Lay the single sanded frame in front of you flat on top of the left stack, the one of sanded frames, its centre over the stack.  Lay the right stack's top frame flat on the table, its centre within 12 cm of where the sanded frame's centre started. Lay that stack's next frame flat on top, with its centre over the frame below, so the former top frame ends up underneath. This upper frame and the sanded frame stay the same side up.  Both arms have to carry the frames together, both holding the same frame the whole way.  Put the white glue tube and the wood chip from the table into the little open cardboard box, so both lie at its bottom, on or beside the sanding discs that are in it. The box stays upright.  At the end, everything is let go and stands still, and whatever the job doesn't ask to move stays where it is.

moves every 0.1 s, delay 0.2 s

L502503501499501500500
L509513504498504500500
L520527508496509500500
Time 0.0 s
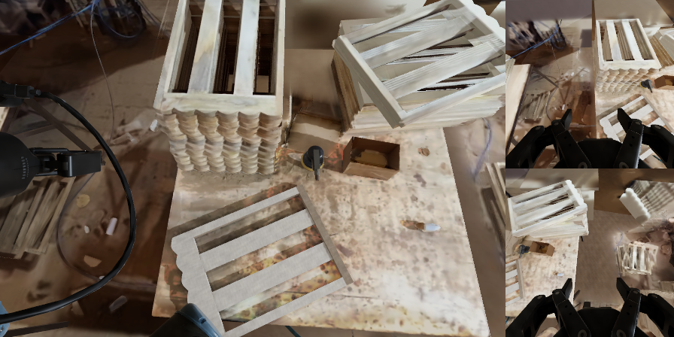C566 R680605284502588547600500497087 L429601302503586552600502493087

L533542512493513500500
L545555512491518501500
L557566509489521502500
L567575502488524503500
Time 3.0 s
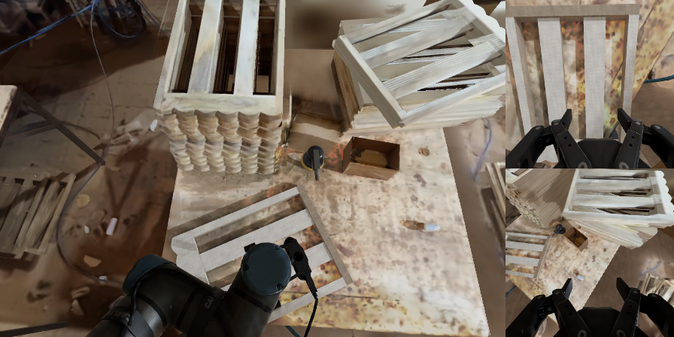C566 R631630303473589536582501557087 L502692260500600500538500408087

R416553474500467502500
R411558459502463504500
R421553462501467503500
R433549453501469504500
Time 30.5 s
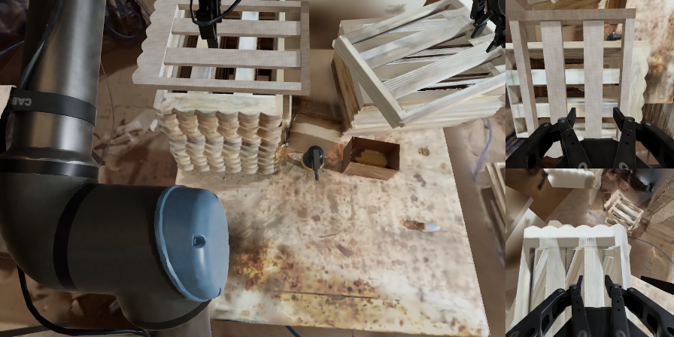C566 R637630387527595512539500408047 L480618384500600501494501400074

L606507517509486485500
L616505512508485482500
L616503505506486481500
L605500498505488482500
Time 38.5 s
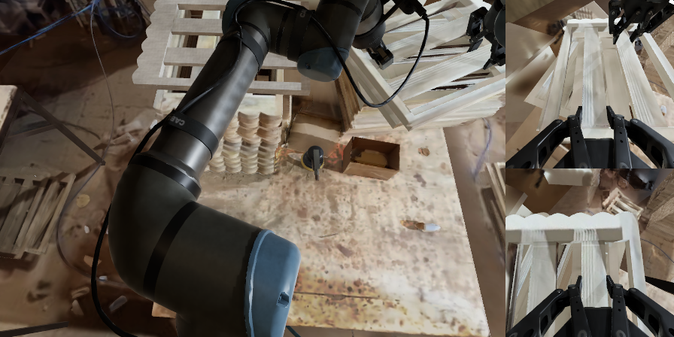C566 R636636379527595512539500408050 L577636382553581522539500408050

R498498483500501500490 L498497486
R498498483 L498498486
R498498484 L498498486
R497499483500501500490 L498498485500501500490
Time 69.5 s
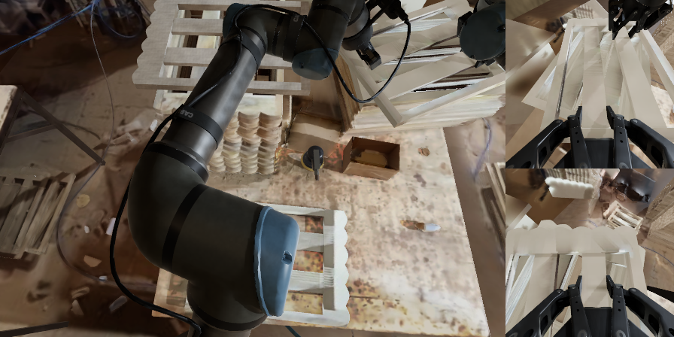C566 R641644390538591515538500408050 L576645391554581521538499407050

R499491485 L499489485
R499492487 L499490486
R499494486 L499493486
R498497485 L499496485
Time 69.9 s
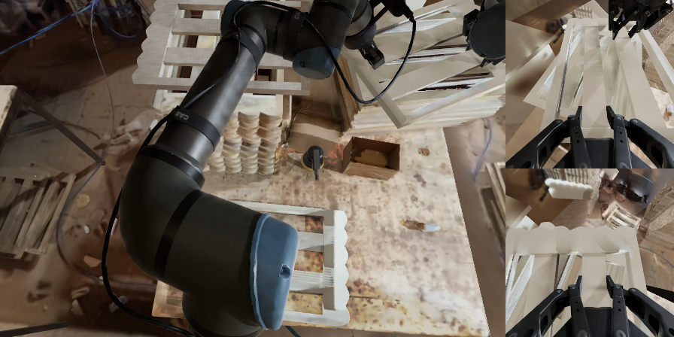C566 R641641386538591515538500408050 L575642387554581521538499407050

R498499483 L499497484
R498499484501501500490 L498497485501501500490
R498499484 L498497485
R497499484 L498497485
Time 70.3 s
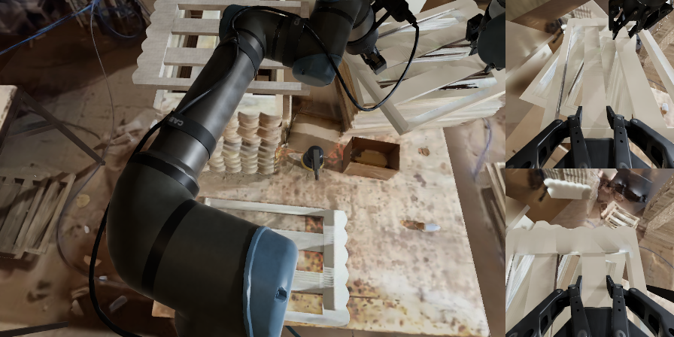C566 R641640381538591515538500407050 L575641382554581521538499407050

R498499484500501500490 L498497485
R498499484 L498498485500501500490
R498499484 L498498486
R498499483500501500490 L498498486500502500490
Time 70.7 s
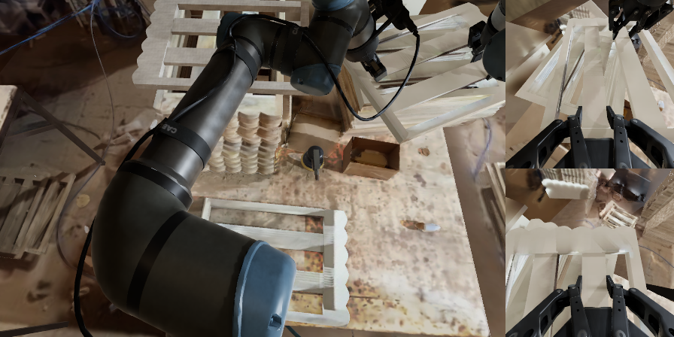C566 R640640375538591515537500407050 L574641377554581521537499407050

R497499483 L498497486
R497499484500502500490 L497498486
R497500484 L497498486501501500490
R497500484 L497498486501502500490
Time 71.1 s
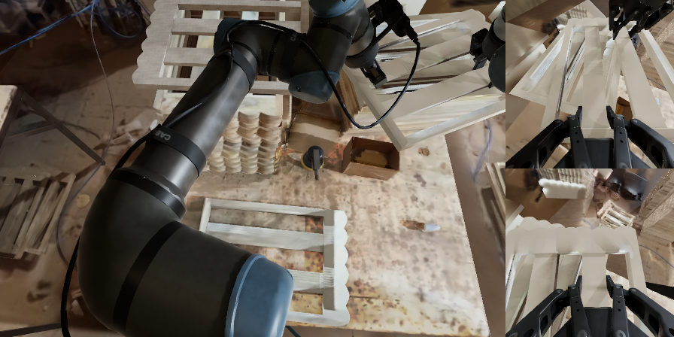C566 R639640369538591515535500407050 L573641372554581520535499406050

R497500483500501500490 L498498486
R497499484 L497497486
R497499484500502500490 L497497486500501500490
R496499484 L497497486
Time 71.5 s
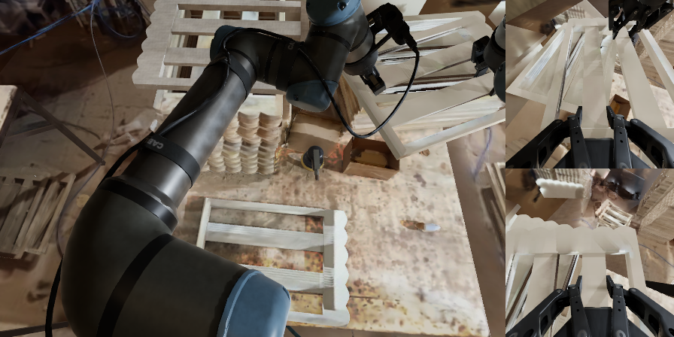C566 R638640363539591514534500406050 L572641367555581519534500406050

R496500484 L497498486500502500490
R496500484500501500490 L497498486
R496500484 L496498486
R496499484500502500490 L496498486500502500490
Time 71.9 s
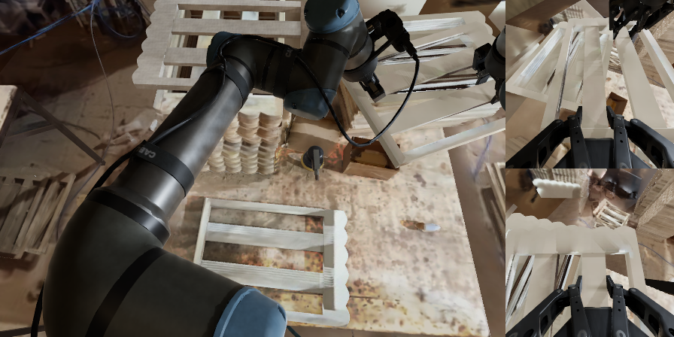C566 R637640357539591513532500405050 L571641362555582518532499405050

R496499483 L496498486
R496499484 L496498486
R495500484500501500490 L496498485500501500490
R495500484 L496498486
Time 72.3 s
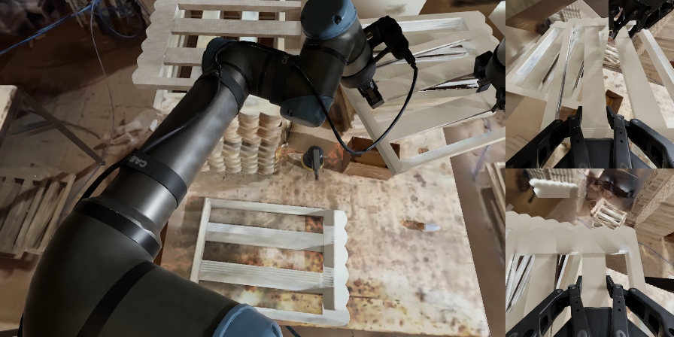C566 R635640351539591512531500405050 L570640358555582517530499405050

R495500484500502500490 L496498487501502500490
R495500484 L496498487
R494499484500502500490 L495498487
R494499484 L495498486500501499490
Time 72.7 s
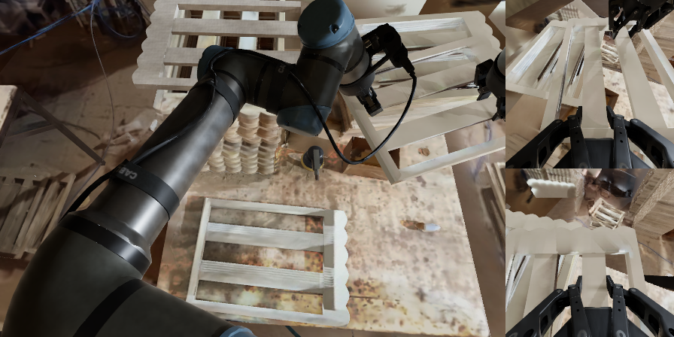C566 R634640346539591512529500404050 L568641353555582516529500404050

R494500484 L495498486500502499490
R494500484500501501490 L495498486
R494500484 L495498487
R494500485500502500490 L494498487500501500490
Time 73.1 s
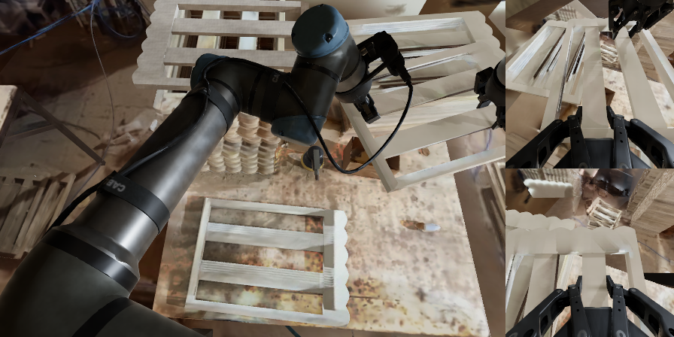C566 R632640340540591511528500404050 L566640348556581516527499404050

R493500485 L494499487
R493500484 L494498487500502500490
R493500484500501500490 L494498487
R493499484 L494498487
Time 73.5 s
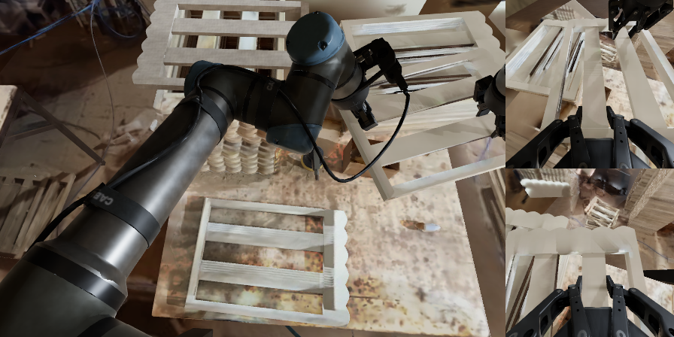C566 R629640335540591510526500403050 L564640344556581515526499403050

R493500485500502500490 L493499486500502500490
R493500485 L494499487
R492500485 L493499487
R493499485500501500490 L493499487
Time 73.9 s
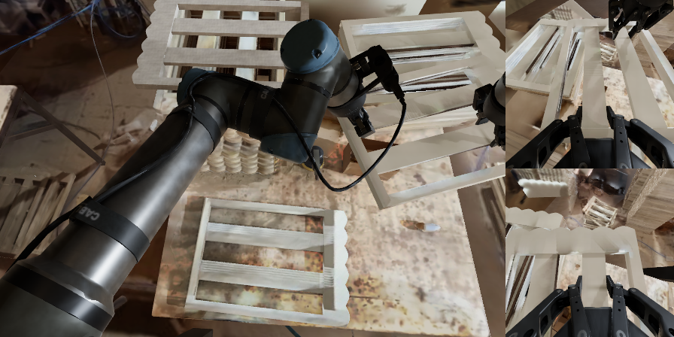C566 R627640329540591510524500403050 L562640340556581514524499403050

R492499485 L493498487501502500490
R492500485500502501490 L493499488
R492500485 L493499488
R492500485500502500490 L492499488500501500490
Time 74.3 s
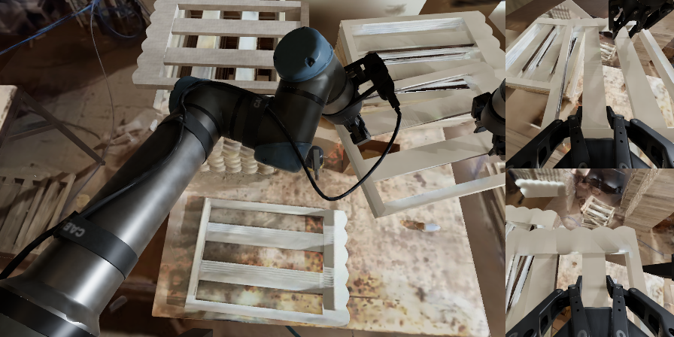C566 R624640324540591509523500403050 L560640335556582513523500403050

R491500485 L492498488
R491500485 L492498488500502500490
R491500485500501500490 L492499487
R491500485 L491499488
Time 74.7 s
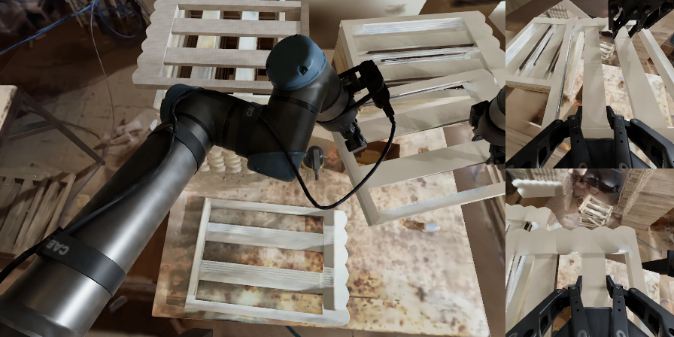C566 R622640319540591509521500402050 L557640331556582512521500402050

R491500486500502500490 L491499488500501499490
R491500486 L492499488
R491500486 L491499489500502500490
R491500486500501500490 L491499488
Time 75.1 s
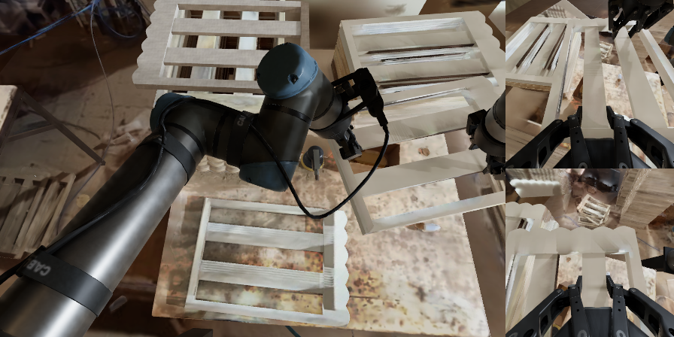C566 R618640314540591508520500402050 L554640327557581511520500402050

R490500486 L490499489
R490501486500502500490 L491500488500501500490
R490501486 L491501489
R490502486 L490501489500502500490
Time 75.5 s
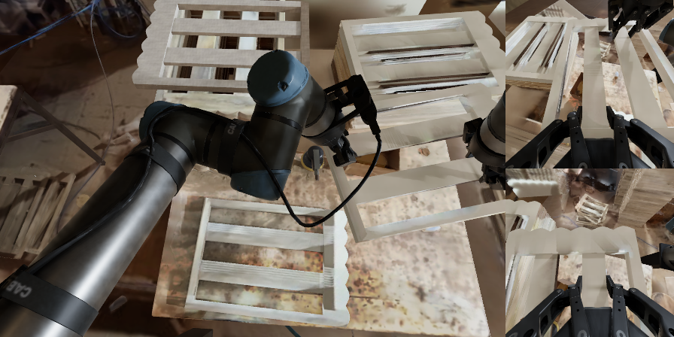C566 R615640309541591508518500402050 L551640323557582510518500402050

R489502487500501500490 L490502489
R489503487 L490502489
R490503487500502500490 L490503489500501499490
R490504487 L490503490
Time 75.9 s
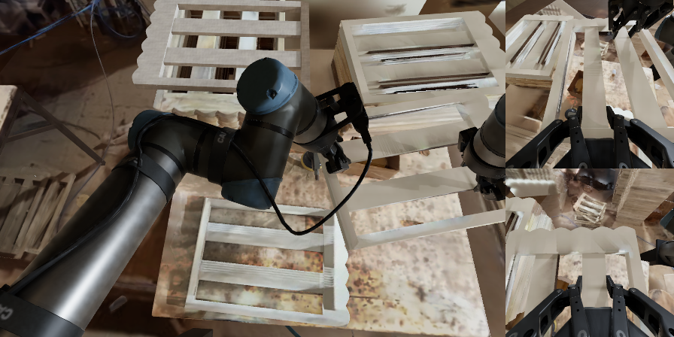C566 R611641304541591507517500401050 L547641320557582509516500401050

R489504488 L490503491500502499490
R490505488500501500490 L491503490
R489506488 L490504491500502500490
R489506488500502500490 L490505490
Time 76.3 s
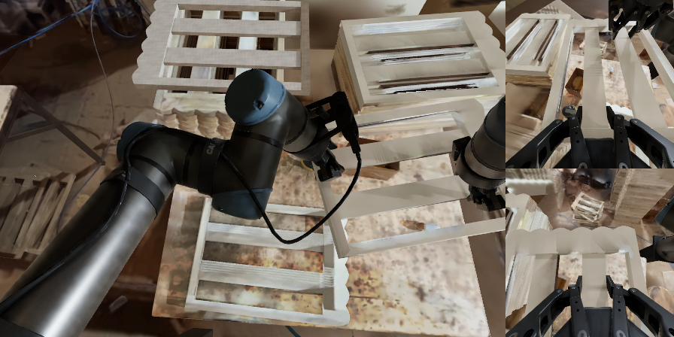C566 R607642300541591507515500401050 L544642317558581508515500401050

R489506489 L490506491
R489507489 L490506491500501500490
R489508489500501500490 L491507492
R489509489 L490507492500502500490
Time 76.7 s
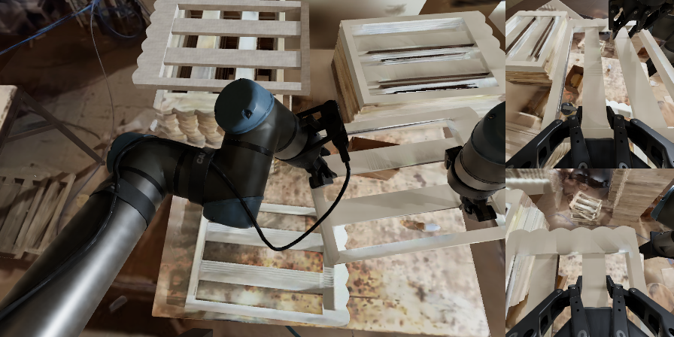C566 R604644296541591506513501401050 L540644314558581507513499401050

R489509489499502500490 L490507492
R489509490 L490507492500502500490
R489509490500502500490 L490508492
R489509491 L490508493500502500490
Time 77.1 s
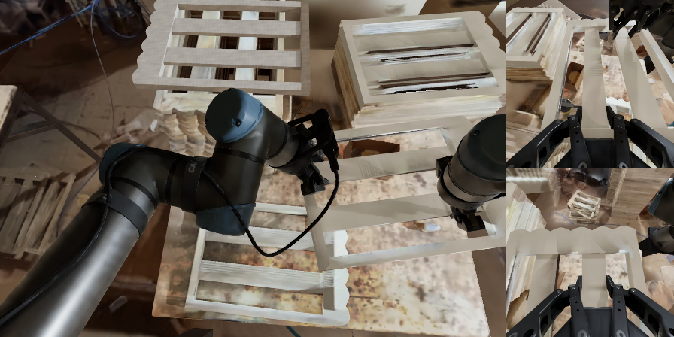C566 R600647292540591505512500401050 L537647311558581506512499401050

R489510490500502500490 L490508493
R489509491 L490508493
R489509490 L490508492500501500490
R488509491500501500490 L490508493501502500490
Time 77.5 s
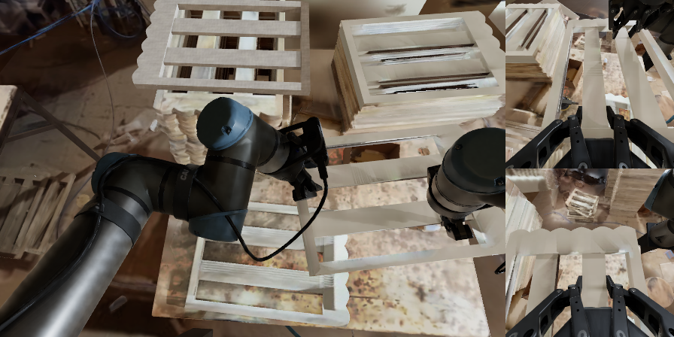C566 R596650289540591504510501400050 L533650309558581505510499400050

R488510490 L490508493
R488510491500502500490 L490508493
R488509491 L490507493500501500490
R488509491 L489507494
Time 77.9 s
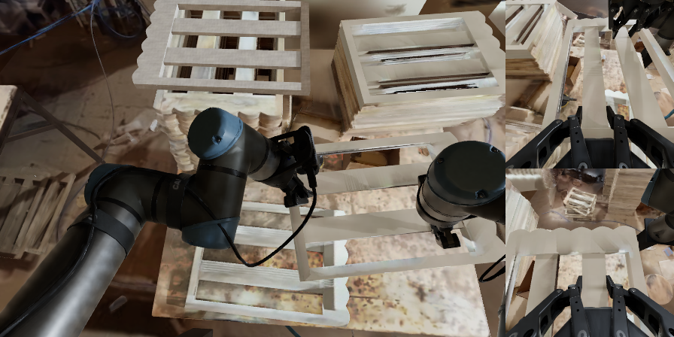C566 R592653285540591504508501400050 L529653307558582504508500400050

R488509491500501500490 L489508493500502500490
R488510491 L490508493
R488509491500502499490 L490508494500502499490
R488509491 L490508494
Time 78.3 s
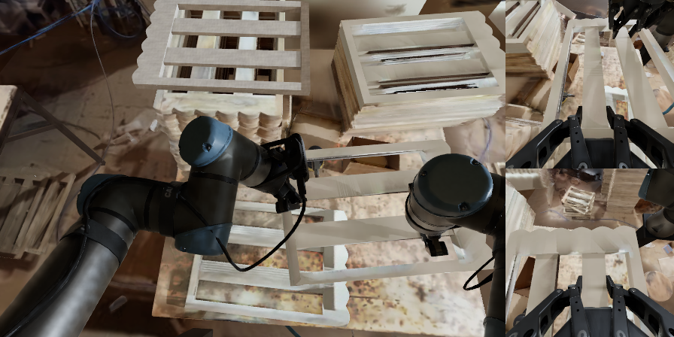C566 R588656282540592503507501400050 L526656305558582504507500400050

R487509491 L489508494500502499490
R487509492499501500490 L489507494
R487509492 L489508494
R488509492499502500490 L489507494500501500490
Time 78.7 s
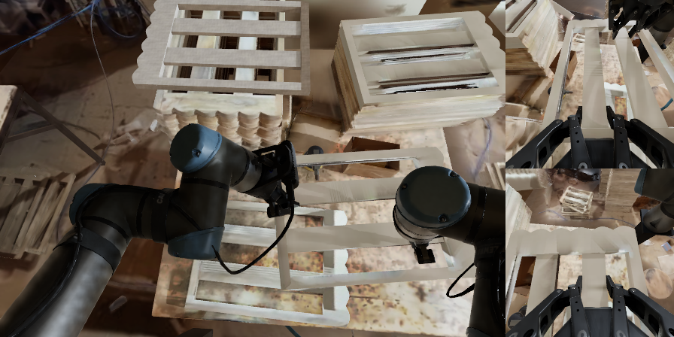C566 R584659280541591503505501400050 L522659303558581502505500400050

R487508492 L489508494
R487509492 L488507494500502500490
R487508492500501500490 L489508494
R486508492 L488508495
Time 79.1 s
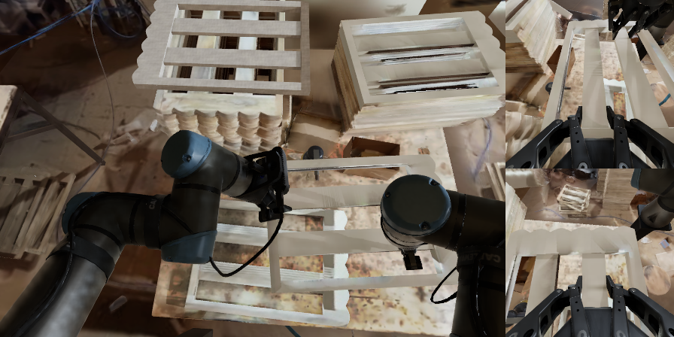C566 R579662277541591501503500400050 L518662301558581502503500400050

R487509492500502500490 L489508495500501500490
R486508493 L488508495
R487508492 L489508495500502500490
R486508493500501500490 L488508495
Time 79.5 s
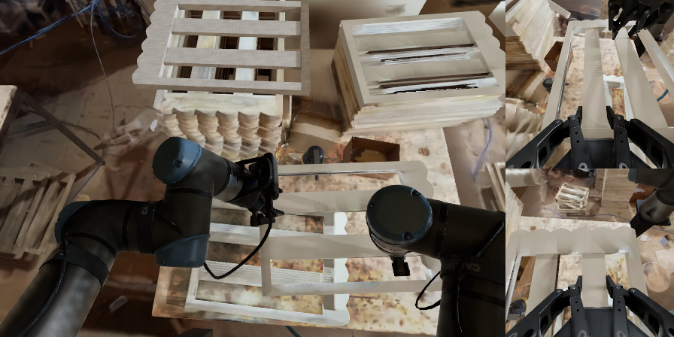C566 R575665274541591501502500400050 L514665299558581501502500400050

R486508493 L488508495
R486508493500502500490 L488508495500501500490
R486508493 L489508495
R486508493 L488508496500502500490
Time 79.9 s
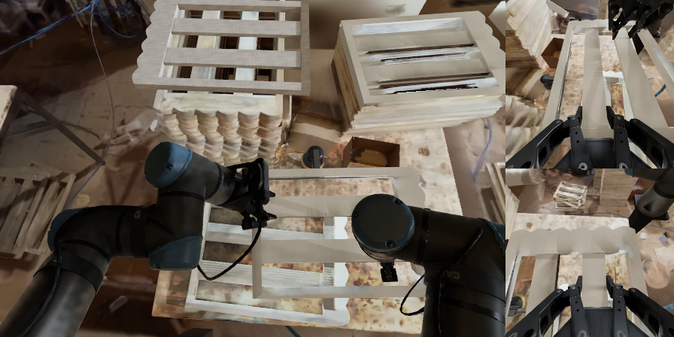C566 R570668272541591500500500400050 L510668298558581500500500400050

R486508493500501500490 L488508496
R486508493500502500490 L488507496
R486508493 L488508496500501500490
R485509494 L488508496
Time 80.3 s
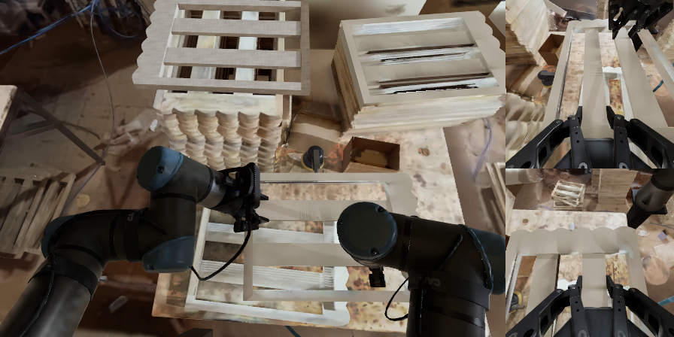C566 R566671270540591500499500400050 L505671297558581499498500400050

R485509494500501500490 L488508496500502500490
R485508494 L488508495
R485507493500502500490 L488507496
R485508494 L488508496500502500490
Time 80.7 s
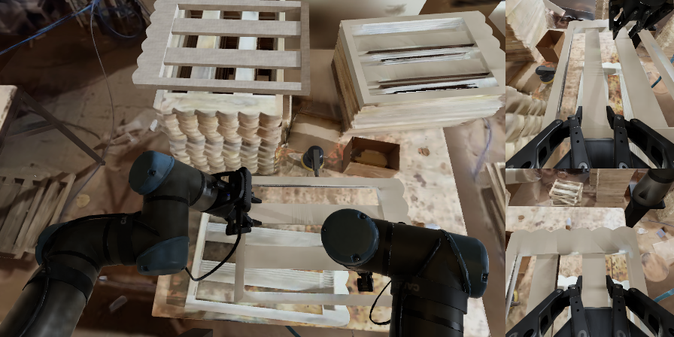C566 R561674268541591499497500400050 L501674296558581498497500400050

R485508494 L488508496
R485508494500501500490 L488508496
R485508494 L488508496500501500490
R485508494500502500490 L487508497
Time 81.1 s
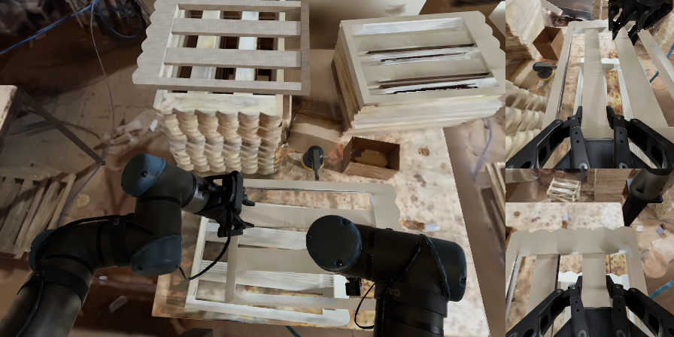C566 R556676266541591498495500400050 L497676295558581497495500400050

R485508494 L487508496500502500490
R485508494 L487508496
R485508494500501500490 L488508496
R485508495 L488508497500501500490
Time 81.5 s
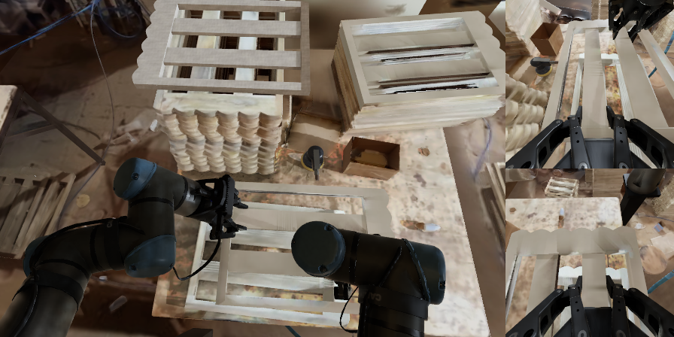C566 R551679264541591498493501400050 L492679294558581496493500400050

R485508494500502500490 L488508497
R485508495 L487508497500502500490
R485508494500502500490 L487508497
R484508495 L487508497
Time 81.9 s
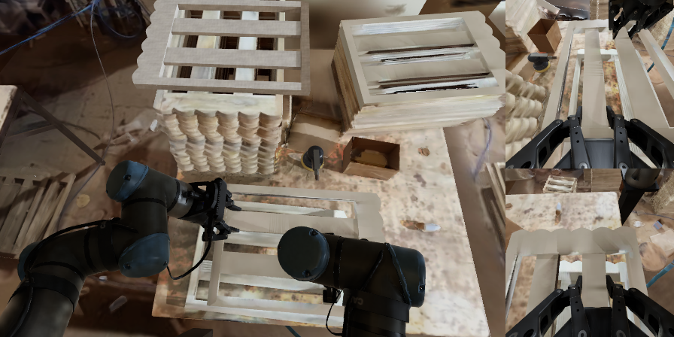C566 R546682262541591497492501400050 L488682294558581495492500400050

R485508495 L487508497
R485508495499501500490 L487508497500501500490
R485508495 L488508497
R484508495 L487508497
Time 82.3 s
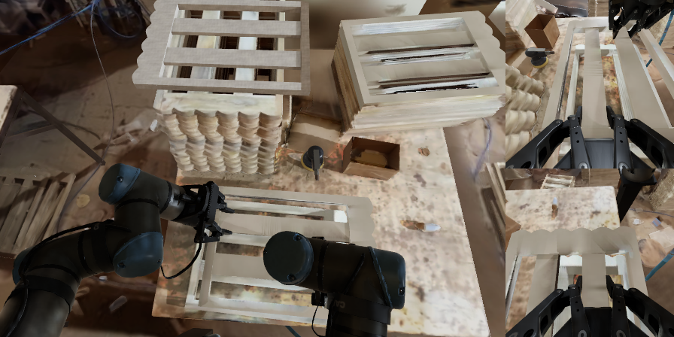C566 R541685261540591497491501400050 L483684293558581495490500400050

R485508495500501500490 L487508496500501500490
R485507495 L487507496
R490505496 L492505497
R492506498 L493506498
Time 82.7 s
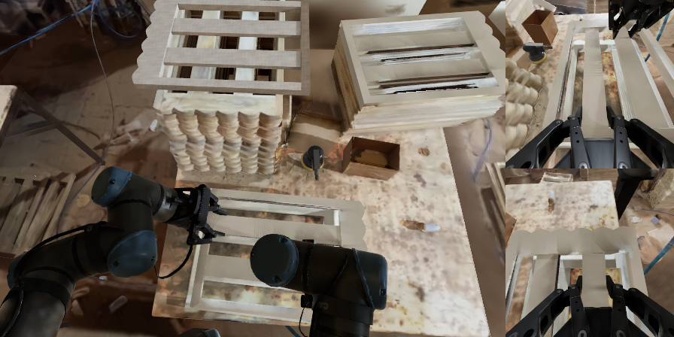C566 R536687259540591496489500401050 L478687292558581494489500401050

R492507498 L494507498
R490509498 L492509498
R491508498 L493508498
R492508498 L494507498
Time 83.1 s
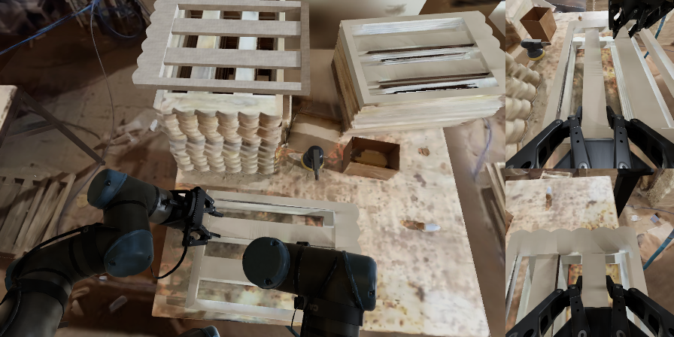C566 R533689259540591496489500401050 L475689292558581494489500401050

R493507498 L495506498
R494505498 L496505498
R496505498 L498506499
R497506498 L499506499
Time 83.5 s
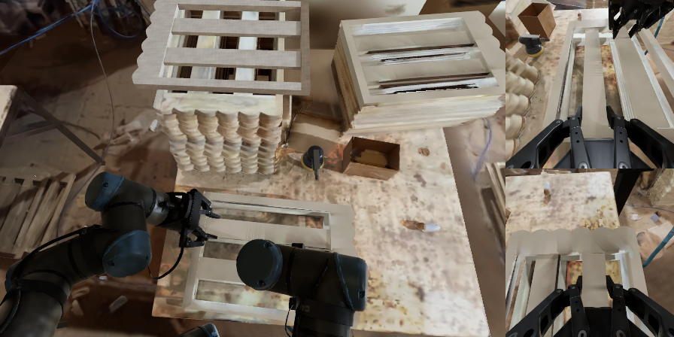C566 R531692258540591496489500401050 L473692291558582494489500401050

R497506499 L500506499
R498506499 L500505499
R498506499 L500505499
R498506499 L500505499
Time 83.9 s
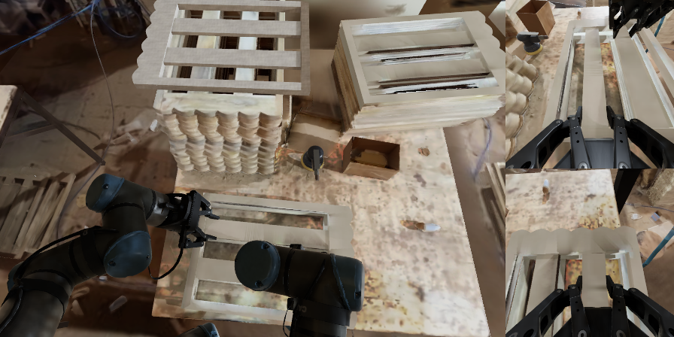C566 R530693258540591496489500401050 L472694291557582494489500401050

R498505499 L500504499
R498505499 L500503499
R498504499 L500503498
R499504498 L500503498
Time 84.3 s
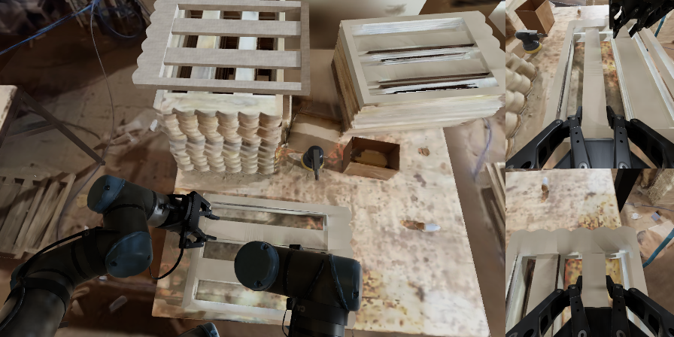C566 R530695258540591496489500401050 L472695292557582494489500401050

R499504498 L501503498
R499504499 L501503499
R499504499 L500503499
R498504499 L500503499
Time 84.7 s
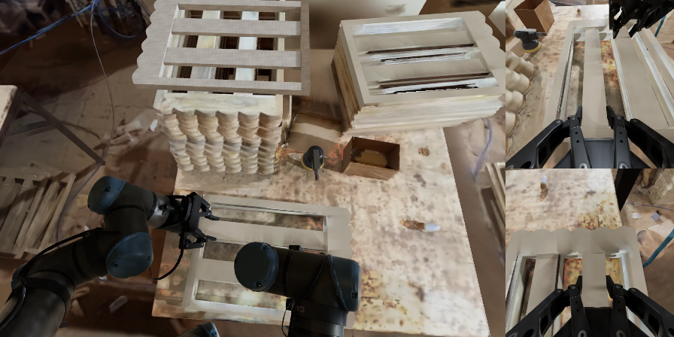C566 R529696258540591496489500401050 L472696291558582494489500401050

R498504499 L500503499
R499505499 L500503499
R499504499 L500503499
R499504499 L500503499
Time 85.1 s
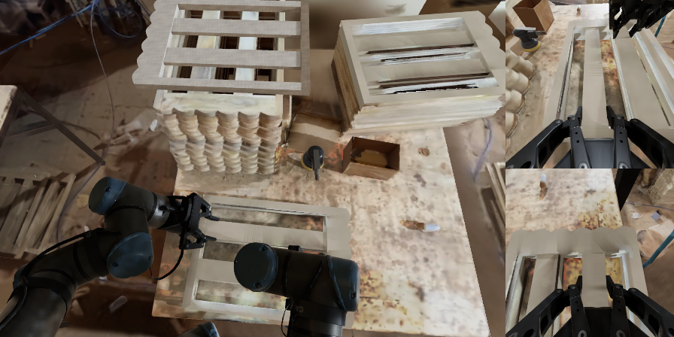C566 R529697258540591496489500401050 L472697291558582494489500401050

R499503499 L501503499
R499502499
hold
hold
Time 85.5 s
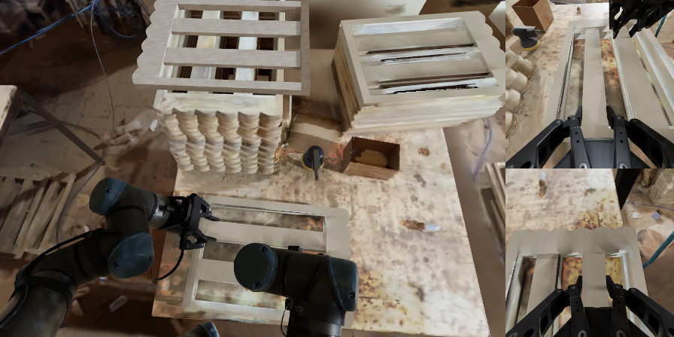C566 R529698258540591496489500401050 L472698291558582494489500401050

hold
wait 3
R499500500500501500524 L500499500500501500537
R499500500500501500524 L500499500500501500537
R499494501500500500524 L500493500500501500537
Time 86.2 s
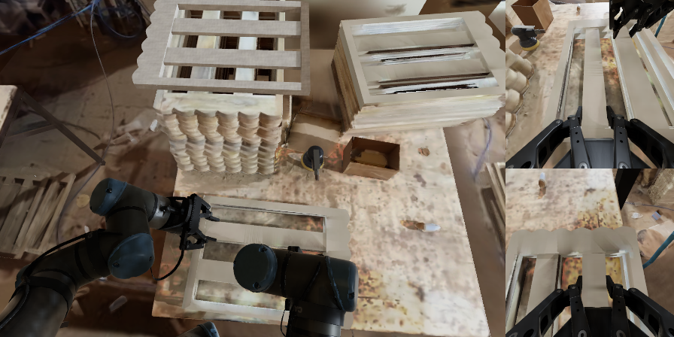C566 R529698258540591496489500401050 L472698291558582494489500401050

R500489501500500500519 L500489500500500500530
R501484501500500500507 L500484500500500500518
R500482501 L500483500500500500506
R500482501 L499482501
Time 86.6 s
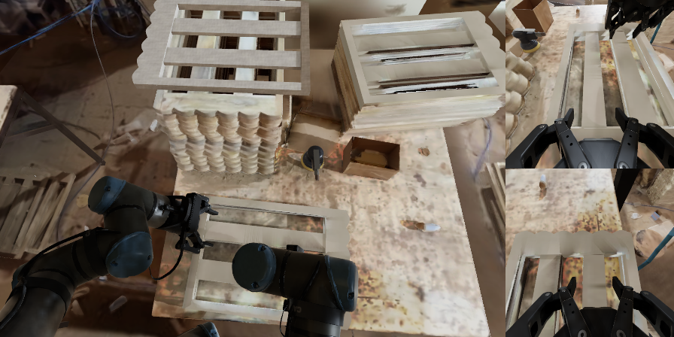C566 R529696258540591495489500401074 L472696291558581493488500401084

R500482501 L499483501
R501488501 L499489501
R501494501 L499495501
R501498501
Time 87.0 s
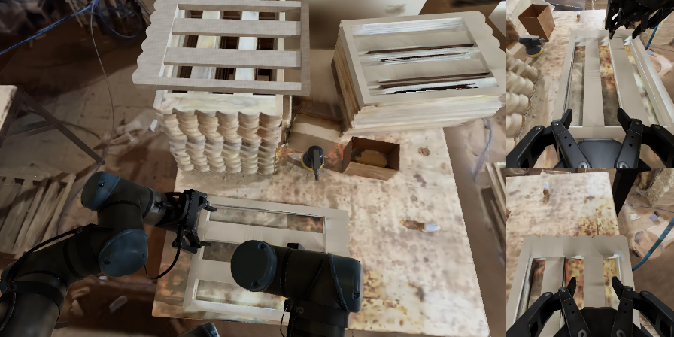C566 R529690258540591495488500401074 L472690291558581493488500401087

hold
R504498507501502501500
R513497526504510504500
R528495552509520508500
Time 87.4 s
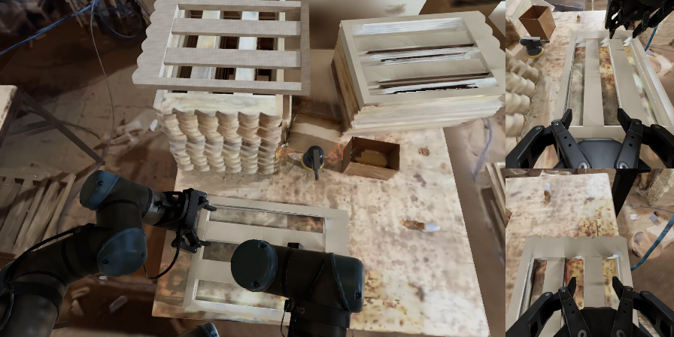C566 R529689258540591495488500401074 L472689291558581493488500401087

R546492576513531512500
R565488591516539516500
R582485597518545518500
R598482595520549519500
